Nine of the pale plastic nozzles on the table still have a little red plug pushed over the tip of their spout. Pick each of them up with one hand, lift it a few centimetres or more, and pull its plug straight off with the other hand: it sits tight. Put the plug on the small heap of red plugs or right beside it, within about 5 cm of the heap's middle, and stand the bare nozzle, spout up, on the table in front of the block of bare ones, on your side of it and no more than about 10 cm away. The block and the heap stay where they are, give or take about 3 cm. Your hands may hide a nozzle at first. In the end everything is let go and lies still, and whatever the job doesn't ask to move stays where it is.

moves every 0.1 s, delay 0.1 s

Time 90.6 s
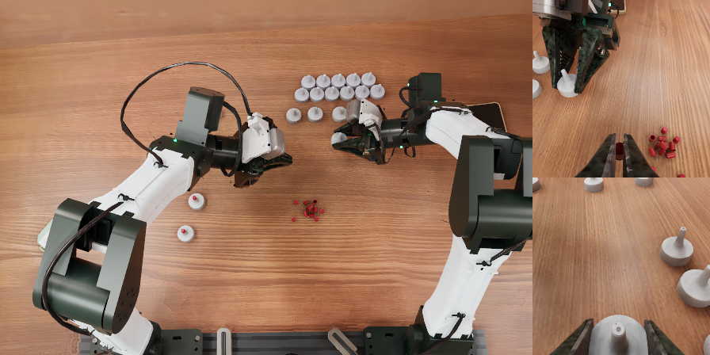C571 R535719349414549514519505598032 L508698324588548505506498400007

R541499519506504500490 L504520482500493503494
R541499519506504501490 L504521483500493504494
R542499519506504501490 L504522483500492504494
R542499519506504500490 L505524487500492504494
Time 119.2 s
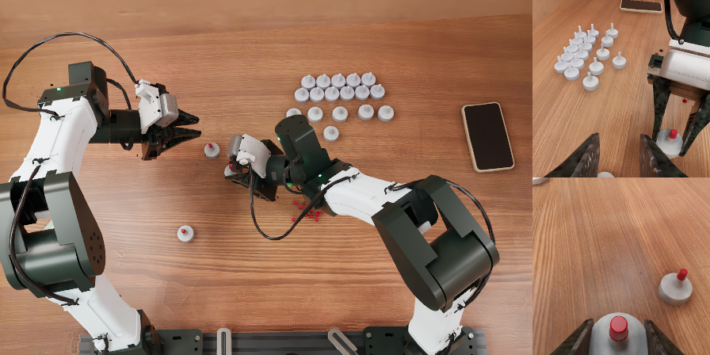C571 R483713330416552516521505598032 L471686339590542512513501401026

R538481505505489504490 L540495501498506500500
R536477508506489505490 L540494502498506500500
R534472511508489506490 L540494502498506500500
R533470512509490507490 L540494504498506500500
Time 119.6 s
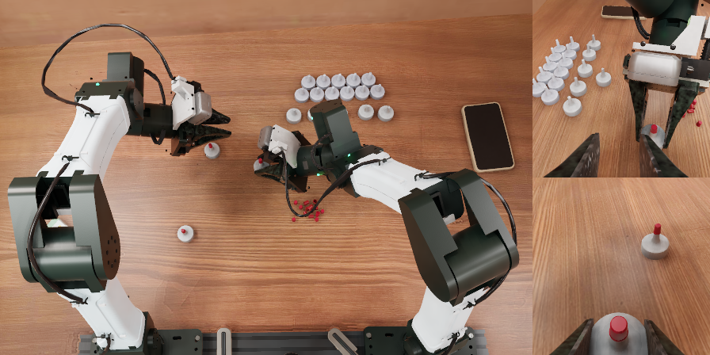C571 R495713333416554511518509598032 L483686338591542505505500400026

R533472512509490507490 L538498506499506500500
R530474510509490507490 L534501507500506501500
R522478507509491506490 L525501507500504501500
R515486506508492506490 L518504508501503501500
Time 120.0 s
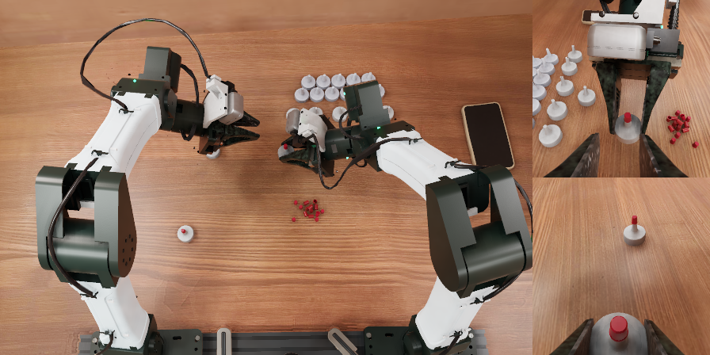C571 R506708339415551509513506599032 L495688338591542496497497400026

R512494504506493505490 L514505508502502501500
R511498503504494505490 L512506508502502501500
R511499502502495504490 L512504506502502501500
R507496501502495504490 L508501507503501501500
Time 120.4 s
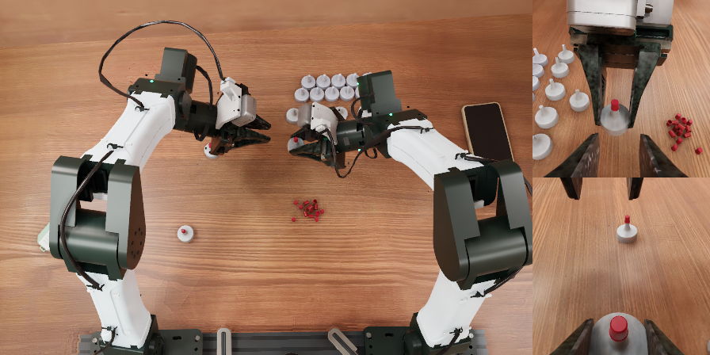C571 R510708341414551507510503599032 L498692338591542493494496400026

R501497500502496504490 L507499507504501500500
R497498498502497504490 L506500507503500500500
R495501496501497504490 L507502506
R495503496500498504490 L507504504
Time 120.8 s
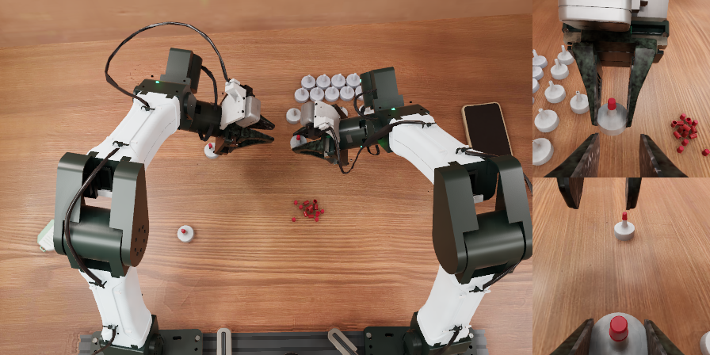C571 R510708343414550507508500600032 L500693339591541493493499400026

R495505494498498504490 L507506502
R496504492497498503490 L505505501
R496503490496498503490 L503504500
R497502490496498503490 L502503500
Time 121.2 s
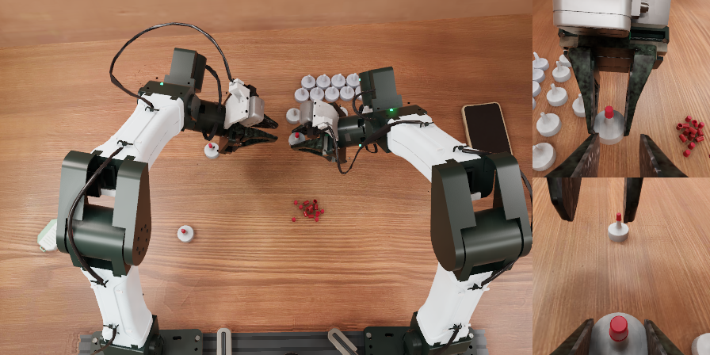C571 R509709344413549508508498600032 L501694339591541493493499400026

R498502490496498503490 L502502500
R498502490496498503490 L502502501
R498502490496498503490 L502502501
R498502490497498503490 L502501501
R498502490497498503490 L502501501
R498502490496498503490 L502502501
R498502489496498503490 L502502501
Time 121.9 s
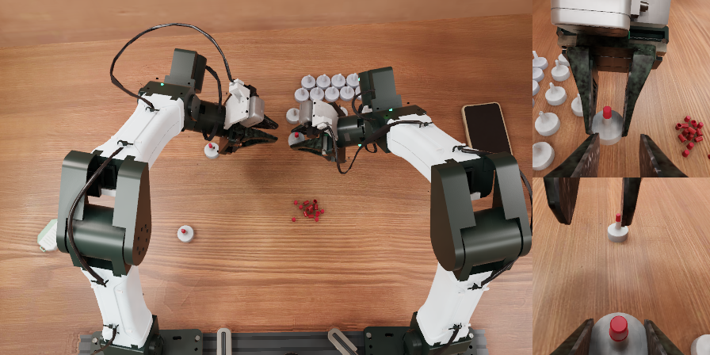C571 R509709344413549508508498600032 L501694339591541493493499400026

R498502489496498503490 L502501501
R498502489496498503490 L502501501
R498502489496498503490 L502502501
R499501494498499502490 L511506504500498502500
R499500498500500500490 L517509506500497501500
R500500499 L516510503497496502500
L513511502495495503500
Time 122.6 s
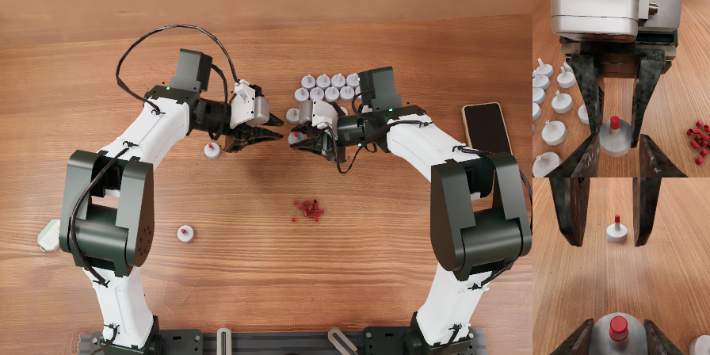C571 R509708344413549509508497600032 L505695340592540495493503400026

L511511504495494504500
L511510504496494504500
L510510503496495504500
L507508503496495503500
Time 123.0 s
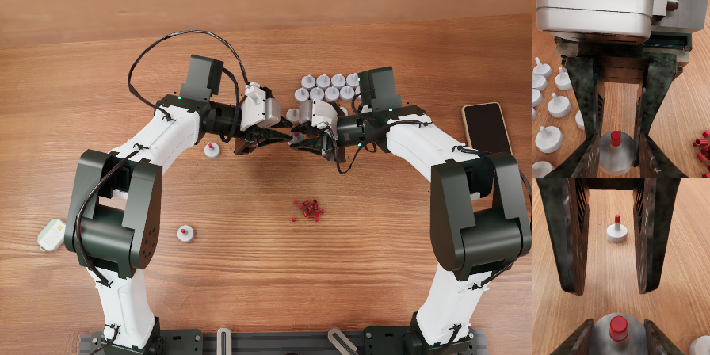C571 R509708344413549509508497600032 L509697341592540497496501400026

L506508504498496503500
L506509503498496503500
L507510502498496503500
L506510502498496503500
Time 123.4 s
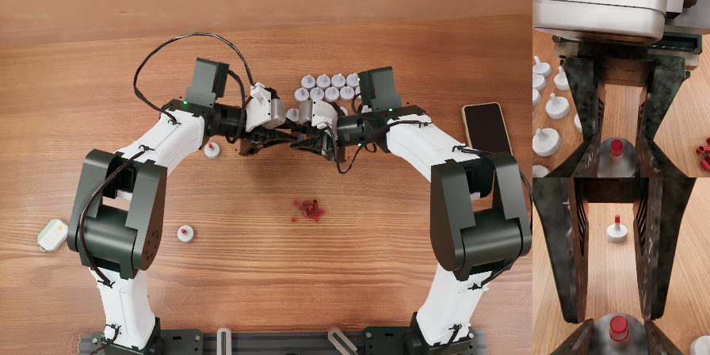C571 R509708344413549509508497600032 L511698341592540498498501400026

L504508502498496503500
L502506503499496503500
L501504503499497503500
L501504503500497503500
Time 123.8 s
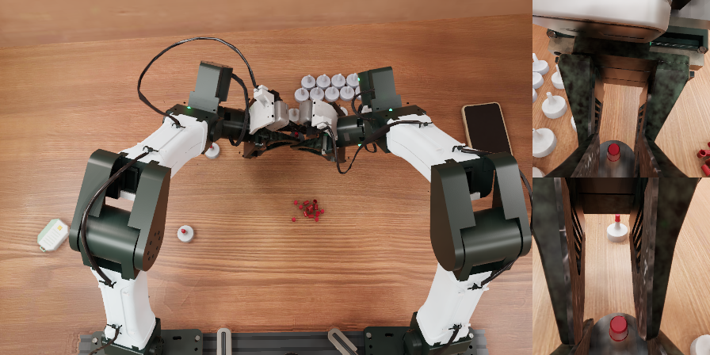C571 R509709344414549509509498600032 L511700341592540499499499400026

L501503504500498503500
L501503503500498503500
L501502504501498503500
L501502504501498503500
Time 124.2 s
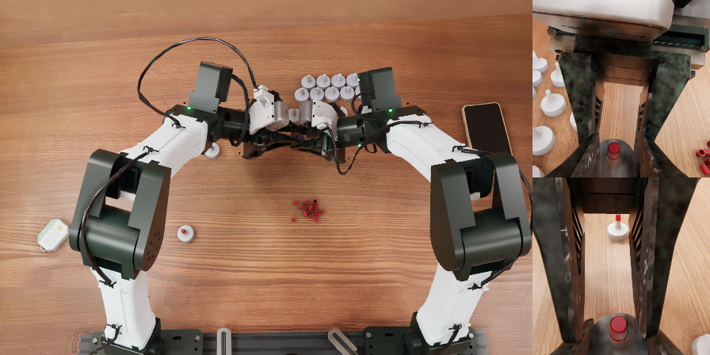C571 R509709344414550509509498600032 L511700341591540499499498400026

L502502504501498503500
L502502504501498503500
L501502504501498502500
L501502504501498502500
L501502504501498502500
L501502504501498502474
L501502504501498502474
L501502503500498502493
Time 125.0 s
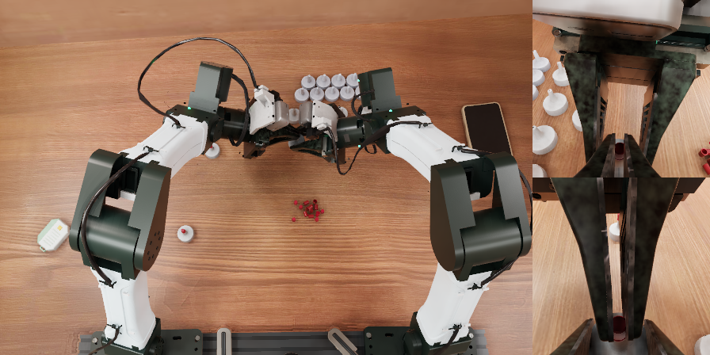C571 R509709343413549508508499600032 L511700341591541499500499400007

L501501503500498502494
R500499502 L501501503500499502494
L502501503500499502494
R502504501 L499490502
R505510502 L496478502
R508515503 L494463504503499501494
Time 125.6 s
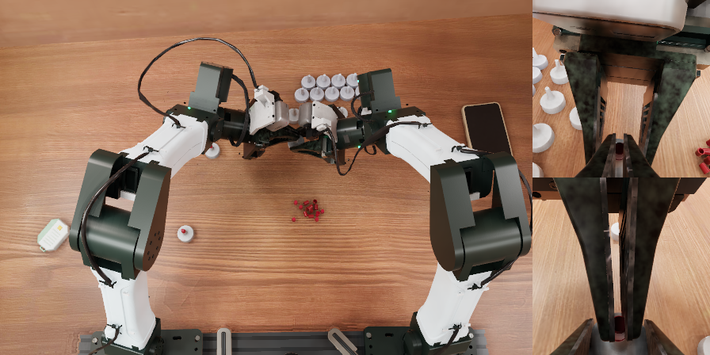C571 R508710342413549506507500600032 L511701340591542497500494400007

R510519505 L494447506506499500494
R513522507 L493434506509499499494
R517527508501503496490 L492424507510499497494
R520532509500505492490 L494429509512500494494
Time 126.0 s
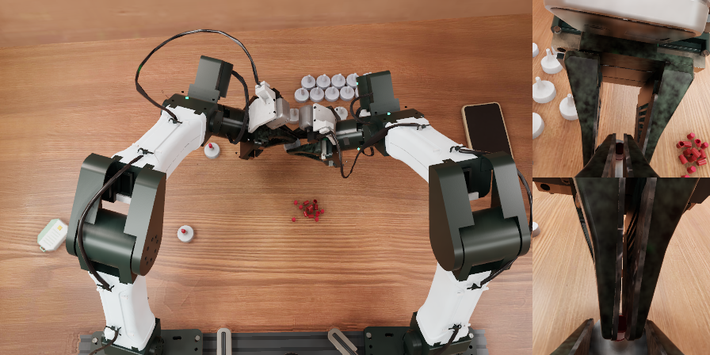C571 R506706340408540502501498600032 L509696338587548495500488401007

R521537511499507489490 L495436510513500492494
R526522510499508492490 L492457497511499495494
R529508509499509496490 L489476481507498499494
R536503509499512497490 L490491472506497501494
